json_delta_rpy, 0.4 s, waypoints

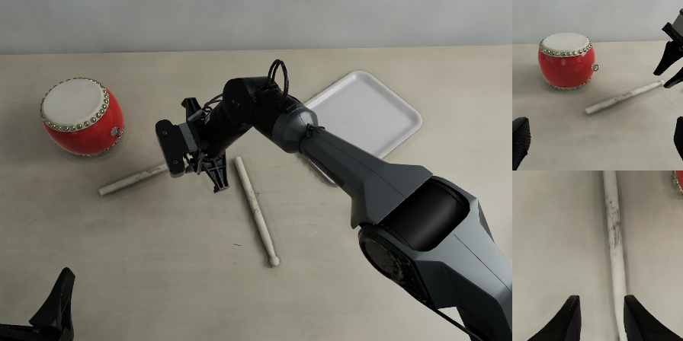R 404 128 64, 7 53 -85, 89 35 29, 32. L 174 287 177, 96 -8 -28, -7 -100 3, 100. Camera 81 7 620, 47 0 -88, 0 -100 0

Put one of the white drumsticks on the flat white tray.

{"right": {"position": {"x": 6.2, "y": 17.1, "z": -6.7}, "rotation": {"roll": 1.7, "pitch": -2.0, "yaw": 4.5}}}
